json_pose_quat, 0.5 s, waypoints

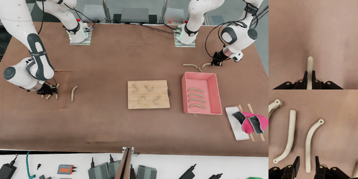R 580 -616 41, 0 0 -100, -32 95 -1, 35. L 297 700 52, -3 0 -100, 100 0 -3, 12. Camera 839 27 932, -32 0 -95, -1 100 0
{"right": {"position": [0.580, -0.616, 0.041], "rotation": [0.001, -0.160, 0.987, -0.002], "gripper": 0.035}, "left": {"position": [0.297, 0.700, 0.052], "rotation": [0.009, -0.706, -0.708, 0.010], "gripper": 0.012}}

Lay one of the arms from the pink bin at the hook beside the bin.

{"left": {"position": [0.290, 0.712, 0.031], "rotation": [0.002, -0.706, -0.708, 0.001], "gripper": 0.000}}
